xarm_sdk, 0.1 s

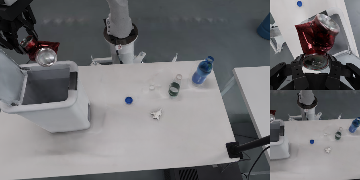R 441 -401 482, 3 0 -100, 79 -61 2, 52. Camera 898 -223 881, -44 16 -88, 33 94 1
arm.set_servo_cartesian([441.0, -401.0, 481.9, 178.8, -1.1, 52.2])
arm.set_gripper_position(523)

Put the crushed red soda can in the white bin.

arm.set_servo_cartesian([477.0, -428.2, 426.1, 180.2, 0.3, 55.8])
arm.set_gripper_position(128)
